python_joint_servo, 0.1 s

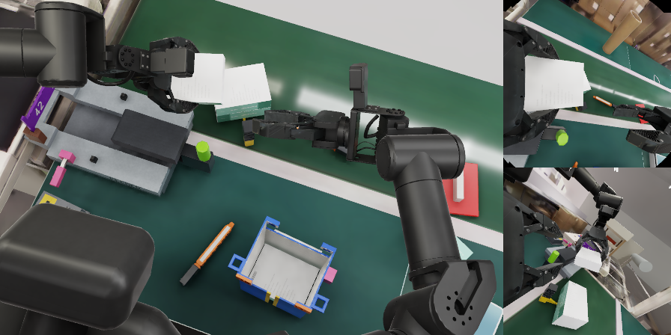R joints -57 -49 58 -79 -75 46 61, 479 -87 224, -8 96 -26, 68 -14 -72, 62. L joints 78 135 71 -110 64 41 -5, 535 72 189, 43 -43 -79, -90 -28 -34, 98. Camera 51 -217 1200, 32 11 -94, 34 -94 0
right.servo_j([-0.992, -0.858, 1.010, -1.376, -1.302, 0.800, 1.065])
right.gripper.move(0.062)
left.servo_j([1.370, 2.350, 1.238, -1.922, 1.121, 0.710, -0.083])
left.gripper.move(0.098)

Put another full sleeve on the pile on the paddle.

right.servo_j([-0.997, -0.940, 1.026, -1.427, -1.236, 0.789, 1.090])
left.servo_j([1.411, 2.414, 1.259, -1.804, 1.185, 0.714, -0.109])
left.gripper.move(0.093)
